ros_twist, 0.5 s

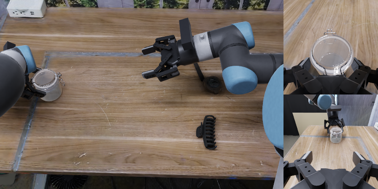R 567 134 184, -2 92 -38, 100 1 -1, 85. L 586 470 54, 17 -70 -69, -97 -23 -1, 85. Camera -35 134 869, 58 1 -81, 1 -100 0

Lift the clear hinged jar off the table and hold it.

right_twist: {linear: {x: 0.016, y: 0.027, z: -0.009}, angular: {x: 0.08, y: 0.02, z: 0.18}}
right_gripper: {position: 0.085}
left_twist: {linear: {x: 0.002, y: -0.005, z: -0.005}, angular: {x: 0.00, y: 0.01, z: 0.01}}
left_gripper: {position: 0.060}
